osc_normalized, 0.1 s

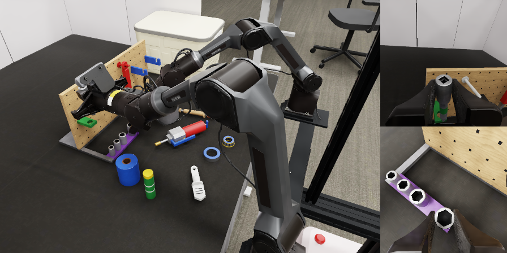R 495 25 40, 50 35 -79, 57 -82 0, 25. L 539 141 236, 95 -27 -18, -25 -96 14, 22. Camera 50 620 639, 29 -71 -64, -93 -38 1

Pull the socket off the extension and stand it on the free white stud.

[-0.008, -0.003, -0.007, 0.012, 0.004, 0.000, 0.19, 0.031, -0.016, -0.007, 0.032, -0.013, -0.014, 1.00]
